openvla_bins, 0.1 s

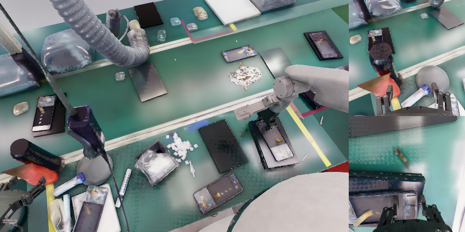R 347 26 823, 4 46 89, -28 -85 45, 38. L -393 177 558, 3 -46 89, 100 1 -2, 70. Camera 789, 0 -47 -89

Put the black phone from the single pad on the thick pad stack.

128 126 124 128 128 128 143 128 128 128 128 128 128 255
